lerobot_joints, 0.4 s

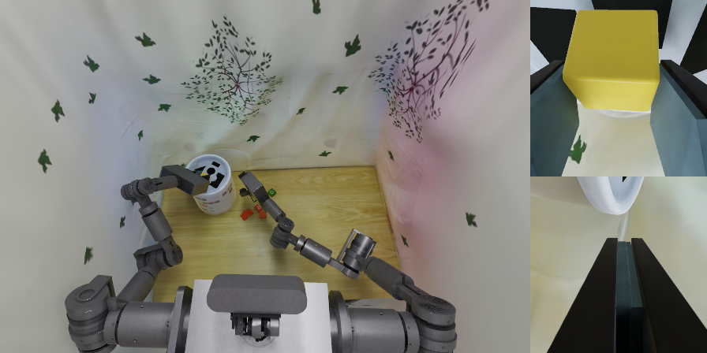R joints -55 105 28 -67 155 -34 132, 528 91 253, 77 58 -27, 12 29 95, 0. L joints 41 96 67 90 -11 -108 39, 521 247 260, 54 -38 -75, 50 86 -8, 31. Camera -19 -18 1266, 48 2 -88, 3 -100 -1
{"right_j1.pos": -55.4, "right_j2.pos": 104.9, "right_j3.pos": 28.5, "right_j4.pos": -66.8, "right_j5.pos": 155.0, "right_j6.pos": -33.6, "right_j7.pos": 131.6, "right_grip.pos": 0, "left_j1.pos": 40.7, "left_j2.pos": 96.0, "left_j3.pos": 67.5, "left_j4.pos": 89.5, "left_j5.pos": -10.8, "left_j6.pos": -107.8, "left_j7.pos": 38.5, "left_grip.pos": 38}

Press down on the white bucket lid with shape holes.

{"right_j1.pos": -51.9, "right_j2.pos": 110.8, "right_j3.pos": 27.9, "right_j4.pos": -47.9, "right_j5.pos": 150.3, "right_j6.pos": -14.8, "right_j7.pos": 136.2, "right_grip.pos": 0, "left_j1.pos": 41.0, "left_j2.pos": 94.6, "left_j3.pos": 68.9, "left_j4.pos": 89.1, "left_j5.pos": -12.7, "left_j6.pos": -107.3, "left_j7.pos": 37.3, "left_grip.pos": 22}
